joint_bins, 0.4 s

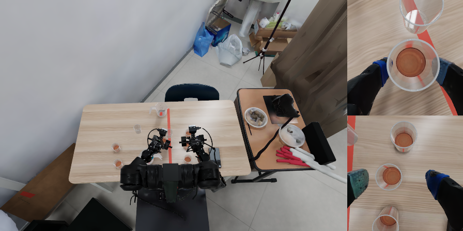R joints 2 22 -20 103 19 -19 -61, 312 -140 137, 57 4 -82, 9 -100 1, 70. L joints -16 -15 42 75 -23 11 42, 330 39 63, 53 -23 -82, -41 -91 0, 50. Camera -171 5 1276, 50 -3 -87, -3 -100 2

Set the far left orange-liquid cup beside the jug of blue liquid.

128 128 128 128 128 128 128 191 131 141 136 124 136 139 126 130
